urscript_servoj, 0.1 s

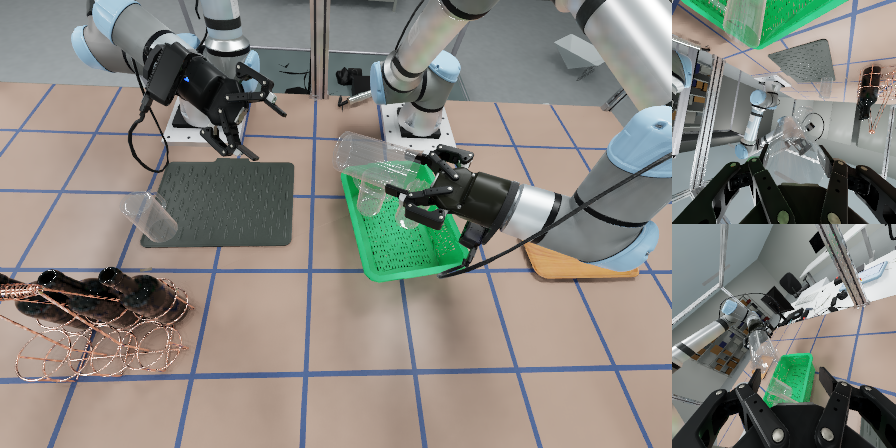R joints 82 -101 140 -181 -31 9, 446 -64 355, 51 80 -32, 47 -57 -67, 88. L joints -78 -119 -69 -154 45 -20, 506 152 349, -52 -84 -17, 85 -50 -14, 75. Camera 819 22 710, -50 6 -86, 2 100 6
servoj([1.4324, -1.7636, 2.4380, -3.1534, -0.5421, 0.1537]) # right
rq_move(0) # right
servoj([-1.3611, -2.0849, -1.2068, -2.6941, 0.7803, -0.3511]) # left
rq_move(37) # left

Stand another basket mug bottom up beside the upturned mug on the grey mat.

servoj([1.6033, -1.3994, 2.4004, -3.8087, -0.5927, 0.4966]) # right
servoj([-1.3609, -2.1914, -1.1539, -2.8998, 0.7493, -0.3079]) # left
rq_move(153) # left
